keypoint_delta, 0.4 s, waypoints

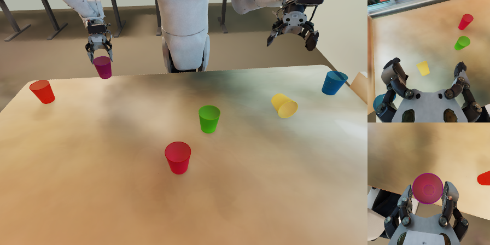R -374 438 840, 21 66 -72, -94 -5 -33, 78. L 330 302 637, -21 54 -82, -97 1 26, 120. Camera 552, -2 70 71, 100 3 0

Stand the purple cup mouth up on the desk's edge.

R515525564490476479531489497
